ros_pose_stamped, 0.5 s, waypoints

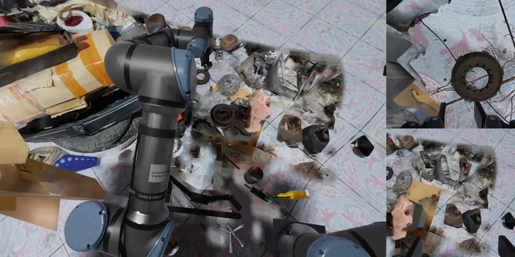R 376 -361 664, 45 -1 -89, -1 -100 1, 88. L 784 95 142, 0 0 -100, 87 50 0, 37. Camera 74 3 1008, 37 11 -92, 14 -99 -7
right_pose: {position: {x: 0.3759, y: -0.3605, z: 0.6643}, orientation: {x: 0.972, y: -0.004, z: 0.233, w: 0.006}}
right_gripper: {position: 0.0876}
left_pose: {position: {x: 0.7836, y: 0.0954, z: 0.1424}, orientation: {x: 0.501, y: 0.865, z: 0.001, w: 0.001}}
left_gripper: {position: 0.0373}

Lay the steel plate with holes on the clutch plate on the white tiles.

left_pose: {position: {x: 0.7806, y: 0.0941, z: 0.1524}, orientation: {x: 0.500, y: 0.866, z: 0.000, w: 0.001}}
left_gripper: {position: 0.0367}
